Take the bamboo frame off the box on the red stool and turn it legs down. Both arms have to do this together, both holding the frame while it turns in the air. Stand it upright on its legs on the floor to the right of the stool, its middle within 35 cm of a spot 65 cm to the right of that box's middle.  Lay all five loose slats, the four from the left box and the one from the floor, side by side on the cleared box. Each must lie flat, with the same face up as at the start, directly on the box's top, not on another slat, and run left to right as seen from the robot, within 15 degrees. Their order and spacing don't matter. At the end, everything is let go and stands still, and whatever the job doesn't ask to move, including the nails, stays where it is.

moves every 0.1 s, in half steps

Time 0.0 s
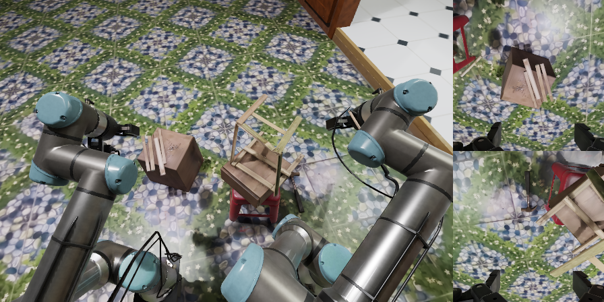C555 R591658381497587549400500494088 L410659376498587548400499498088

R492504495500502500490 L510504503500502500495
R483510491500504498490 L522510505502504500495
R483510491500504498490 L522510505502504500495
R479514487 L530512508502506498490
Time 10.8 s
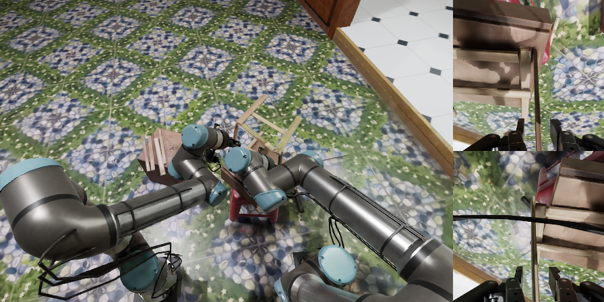C555 R545705368551578536424522562036 L504707404541576550420504560035

R515526509500500500494 L511522515500502500495
R512520507 L507516512
R506512504500500500470 L503510508500500500468
R504508502500500500471 L502506504500500500470
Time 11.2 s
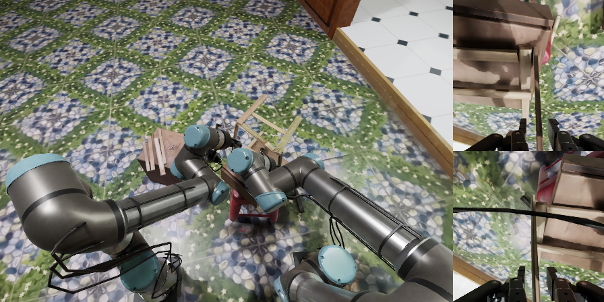C555 R547707369551578536424521562030 L506709405542576550420504560030

R502504500500500500471 L500502502500500500470
L498502502500500500470
R500502498500500500485 L498500502500500500480
R500502498500500500492 L500500500500500500492
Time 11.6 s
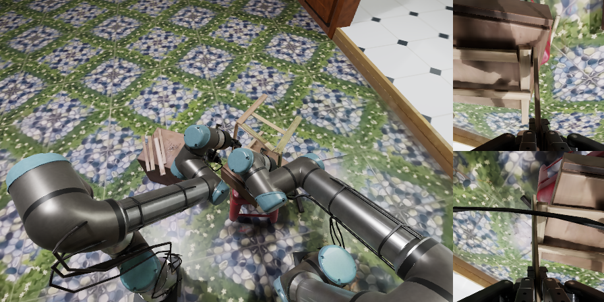C555 R547707369552578536424521562009 L505710406541576550420504560009

R500502498500500500492 L500500500500500500492
R500502498500500500492 L500500500500500500492
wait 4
R504484498 L504484498
R508468499 L508468499
R530442498 L530442498
R550420499498498500492 L548420499498498500492
R580406499 L578408499
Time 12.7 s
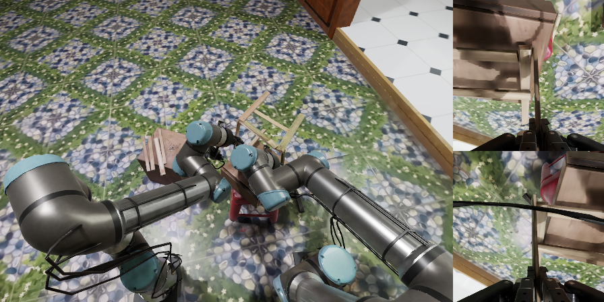C555 R550702369552578536424522562009 L509704405541576550420504560009

R604400501496498500492 L602402497496498500492
R622398500494498502492 L621400496
R634396499494498502492 L633398497496498502492
R640398499494498502492 L639400495
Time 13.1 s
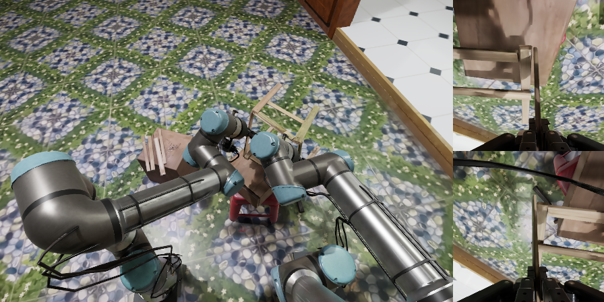C555 R564690370551579535424523561009 L522692405541577549419505559009

R644396497 L643400495496498502492
R644396497496496502492 L643402495496496502492
R644396497 L643402495496496502492
R644396497496496500492 L643402495494496502492
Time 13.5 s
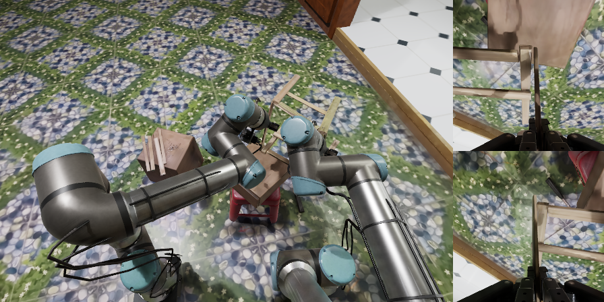C555 R582678370550580534423523560008 L539681405540578548419506558009

R644396497 L643402495494496502492
R634404499496496500492 L633410497
R624410498 L623416496
R590434498 L588440498
